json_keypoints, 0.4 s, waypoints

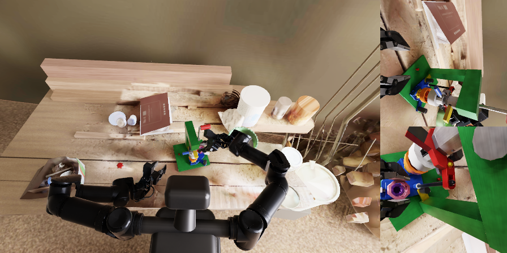R 518 -82 106, 11 68 -72, 99 -16 0, 36. L 352 160 171, 84 -34 -42, -38 -93 0, 47. Camera -110 -7 1276, 56 0 -83, 4 -100 2
{"right": {"points": [504.9, -163.6, 192.5, 490.7, -77.4, 105.6, 545.5, -86.4, 105.6]}, "left": {"points": [250.9, 201.5, 220.8, 339.4, 129.3, 171.0, 364.7, 191.6, 170.9]}}

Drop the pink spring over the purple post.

{"right": {"points": [505.1, -163.4, 184.0, 497.6, -78.4, 97.1, 538.6, -85.1, 97.0]}, "left": {"points": [250.8, 201.5, 220.7, 339.3, 128.9, 171.0, 364.8, 192.0, 170.9]}}
